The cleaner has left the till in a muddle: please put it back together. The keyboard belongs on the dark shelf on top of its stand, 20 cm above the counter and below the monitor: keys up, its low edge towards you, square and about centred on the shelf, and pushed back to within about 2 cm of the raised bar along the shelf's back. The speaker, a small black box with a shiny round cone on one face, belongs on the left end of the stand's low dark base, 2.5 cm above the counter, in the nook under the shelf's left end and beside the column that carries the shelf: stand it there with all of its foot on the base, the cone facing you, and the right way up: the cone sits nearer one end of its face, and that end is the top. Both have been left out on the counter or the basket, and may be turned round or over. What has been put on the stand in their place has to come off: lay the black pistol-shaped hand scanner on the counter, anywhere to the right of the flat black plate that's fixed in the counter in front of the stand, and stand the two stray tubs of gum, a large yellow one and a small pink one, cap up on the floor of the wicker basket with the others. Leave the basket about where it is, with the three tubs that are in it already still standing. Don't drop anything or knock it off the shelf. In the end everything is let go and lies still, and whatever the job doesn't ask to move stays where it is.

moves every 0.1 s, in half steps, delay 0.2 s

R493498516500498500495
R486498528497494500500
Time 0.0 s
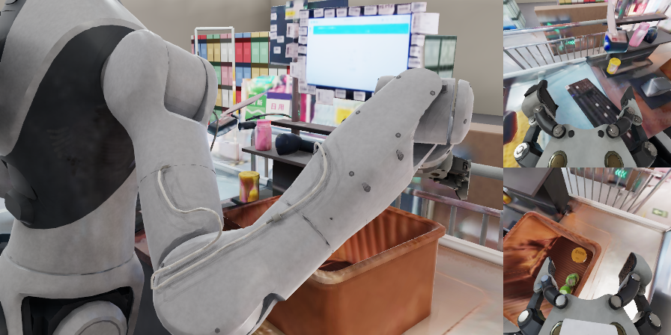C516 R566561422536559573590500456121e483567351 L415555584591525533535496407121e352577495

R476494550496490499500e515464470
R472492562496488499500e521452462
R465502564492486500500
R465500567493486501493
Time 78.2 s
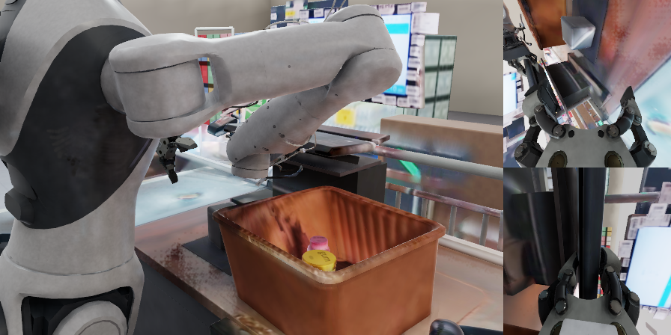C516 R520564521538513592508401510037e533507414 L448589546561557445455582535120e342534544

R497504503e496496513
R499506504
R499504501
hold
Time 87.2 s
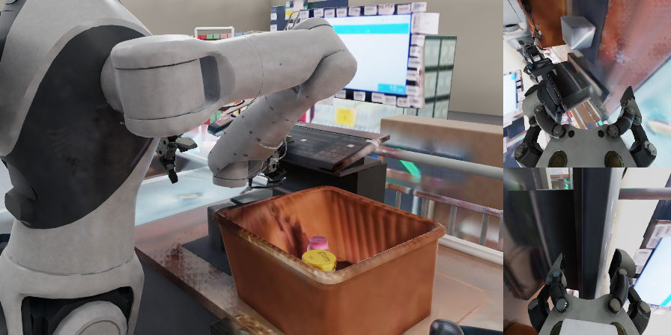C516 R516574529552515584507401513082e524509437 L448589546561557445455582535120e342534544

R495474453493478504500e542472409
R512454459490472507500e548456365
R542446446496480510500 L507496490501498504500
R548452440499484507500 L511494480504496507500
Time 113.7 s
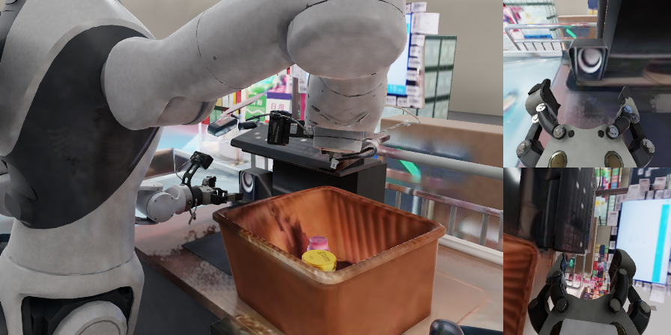C516 R536548482509524597510403523082e515495352 L481606553576508565565499424113e360581485

hold
hold
hold
hold
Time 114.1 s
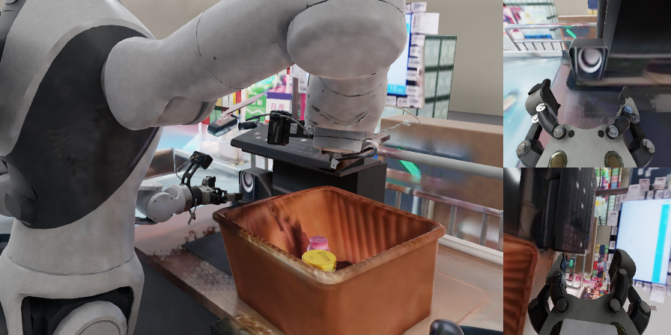C516 R536548482509524597510403523082e515495352 L480606553576508565565499424113e360581485

hold
hold
hold
hold
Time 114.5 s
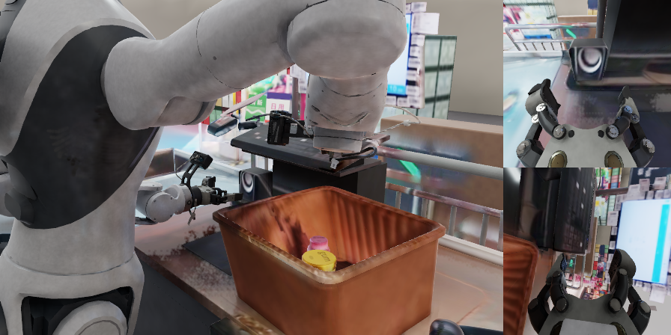C516 R536548482509524597510403523082e515495352 L480606552576508565565500424113e360581485

hold
hold
hold
hold
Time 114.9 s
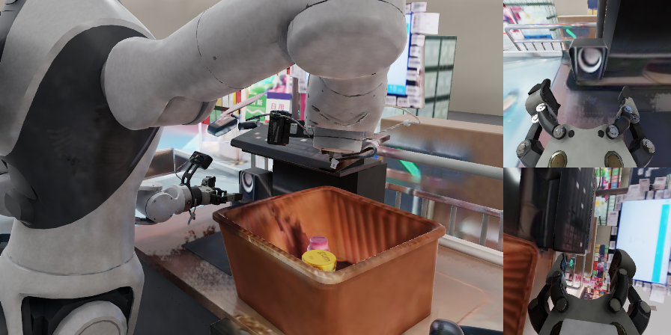C516 R536548482509524597510403523082e515495352 L480606552576508565565500424113e360581485

done
